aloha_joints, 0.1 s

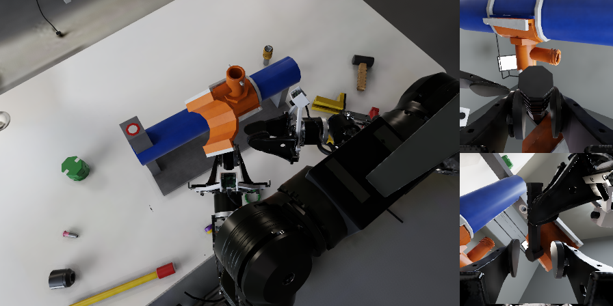R joints -15 31 -31 123 53 14 -8, 200 10 248, 59 81 8, -69 44 57, 44. L joints 31 -22 17 120 -4 -8 -12, 210 58 218, 83 -55 9, 55 84 1, 24. Camera -6 206 852, 30 -21 -93, -58 -82 0
[0.548, -0.383, 0.292, 2.097, -0.077, -0.139, -0.205, 0.28, -0.265, 0.535, -0.545, 2.149, 0.932, 0.237, -0.148, 0.52]

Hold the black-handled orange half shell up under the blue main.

[0.548, -0.383, 0.293, 2.097, -0.077, -0.139, -0.205, 0.11, -0.215, 0.484, -0.569, 2.131, 0.938, 0.207, -0.185, 0.53]
